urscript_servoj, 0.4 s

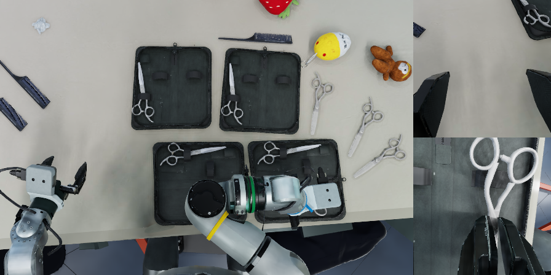R joints -110 33 -114 -50 -93 68 11, 136 -238 34, -7 -35 -93, -99 -5 10, 11. L joints 27 57 47 -32 -58 50 -13, 267 273 92, 81 -22 -54, -26 -97 0, 70. Camera 152 -9 845, 19 -4 -98, -9 -100 2
servoj([-1.9145, 0.5697, -1.9887, -0.8754, -1.6254, 1.1892, 0.1866]) # right
rq_move(222) # right
servoj([0.4669, 0.9998, 0.8157, -0.5534, -1.0128, 0.8667, -0.2336]) # left
rq_move(36) # left

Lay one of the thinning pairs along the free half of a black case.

servoj([-1.8919, 0.6689, -2.0122, -0.9063, -1.3523, 1.1584, -0.0376]) # right
rq_move(147) # right
